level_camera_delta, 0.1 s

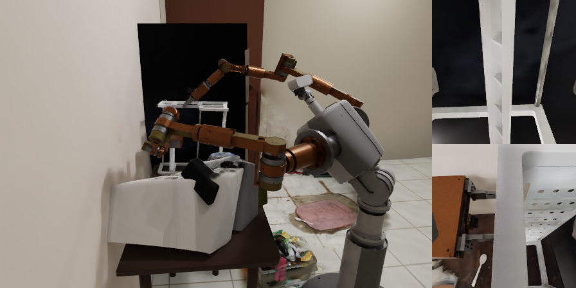R -160 382 1666, -75 66 -4, 1 7 100, 75. L -248 543 1647, 2 0 100, -100 -5 2, 75. Base. Camera 779, 0 34 94, 100 0 0

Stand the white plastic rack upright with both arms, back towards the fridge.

R491508497500499500476 L502504516500500500476 B500500500
